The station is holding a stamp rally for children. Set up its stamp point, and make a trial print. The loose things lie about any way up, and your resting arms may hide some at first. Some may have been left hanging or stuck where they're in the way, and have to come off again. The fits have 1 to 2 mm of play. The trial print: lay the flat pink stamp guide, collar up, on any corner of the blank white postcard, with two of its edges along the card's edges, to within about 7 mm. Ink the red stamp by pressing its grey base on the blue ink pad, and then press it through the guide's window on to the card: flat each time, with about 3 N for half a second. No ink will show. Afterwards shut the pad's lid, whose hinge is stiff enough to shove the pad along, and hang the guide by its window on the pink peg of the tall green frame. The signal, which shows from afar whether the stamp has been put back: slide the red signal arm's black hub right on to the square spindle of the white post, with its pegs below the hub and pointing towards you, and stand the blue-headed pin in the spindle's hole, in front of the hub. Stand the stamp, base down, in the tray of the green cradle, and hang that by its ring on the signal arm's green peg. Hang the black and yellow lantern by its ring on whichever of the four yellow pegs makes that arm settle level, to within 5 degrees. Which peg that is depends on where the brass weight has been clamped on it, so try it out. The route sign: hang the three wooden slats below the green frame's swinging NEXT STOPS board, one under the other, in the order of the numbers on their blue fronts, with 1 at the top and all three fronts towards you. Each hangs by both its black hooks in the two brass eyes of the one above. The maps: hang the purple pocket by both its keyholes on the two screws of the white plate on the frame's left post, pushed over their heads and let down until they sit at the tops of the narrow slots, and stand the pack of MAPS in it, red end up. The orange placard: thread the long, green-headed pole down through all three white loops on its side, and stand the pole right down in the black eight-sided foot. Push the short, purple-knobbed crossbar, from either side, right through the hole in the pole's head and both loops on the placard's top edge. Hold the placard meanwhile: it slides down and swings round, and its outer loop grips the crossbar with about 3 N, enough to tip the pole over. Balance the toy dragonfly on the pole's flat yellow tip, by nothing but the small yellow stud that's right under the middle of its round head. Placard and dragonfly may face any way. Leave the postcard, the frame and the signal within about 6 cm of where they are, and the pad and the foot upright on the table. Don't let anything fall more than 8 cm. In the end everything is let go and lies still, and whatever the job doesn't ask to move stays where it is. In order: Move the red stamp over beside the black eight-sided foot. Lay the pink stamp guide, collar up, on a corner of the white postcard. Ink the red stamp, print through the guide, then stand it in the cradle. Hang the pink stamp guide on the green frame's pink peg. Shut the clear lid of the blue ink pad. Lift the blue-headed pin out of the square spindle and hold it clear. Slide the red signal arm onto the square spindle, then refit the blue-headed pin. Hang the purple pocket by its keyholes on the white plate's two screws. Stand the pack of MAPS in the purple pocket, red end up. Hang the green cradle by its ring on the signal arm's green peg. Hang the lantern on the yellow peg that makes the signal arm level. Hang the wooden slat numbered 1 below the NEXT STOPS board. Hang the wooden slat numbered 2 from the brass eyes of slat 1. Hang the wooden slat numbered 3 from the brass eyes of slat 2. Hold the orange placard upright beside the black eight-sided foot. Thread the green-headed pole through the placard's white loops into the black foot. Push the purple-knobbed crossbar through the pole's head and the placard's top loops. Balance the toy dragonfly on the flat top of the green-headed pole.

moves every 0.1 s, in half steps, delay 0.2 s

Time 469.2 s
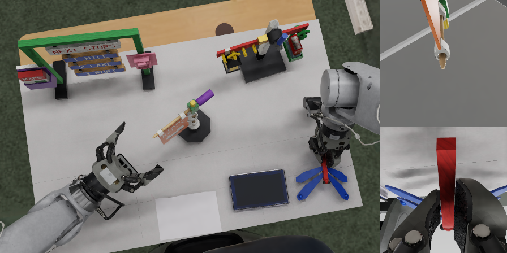C580 R581787277500586450600499499009e614675266 L478741284577481561437478574111e396691207

R488452539510526528491 L502458498520484525500
R486454538507526530491 L505462497518484527500
R484454536506528527491 L505464495518484527500
R484454534504528527491 L503466496520486527500
R479454533504528527491 L503470496518486527500
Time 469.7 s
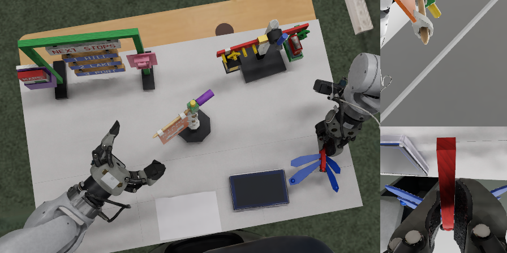C580 R577775284473586456596521482009e624671259 L478731284571490569436449558115e391683202

R479456531500528526491 L502472498518484527500
R476458527498528526491 L505474497520484527500
R474458524496528524491 L505476495520484527500
R470460522493530521491 L505478495518486527500
R466460521490530523491 L503480496518486527500
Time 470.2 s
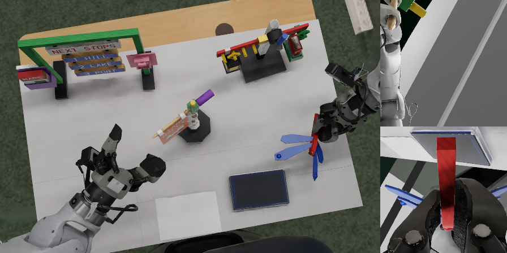C580 R569763292443575467581543460009e630670253 L478725284562495578447424537115e389678200

R463460516489528520491 L502482498518484527500e500510488
R463460514487530518491 L505484497518484527500e502516486
R458460512485530516491 L503488494518484527500
R458462510482530513491 L505490495518484527500
R455462505480528513491 L509490495518486525500
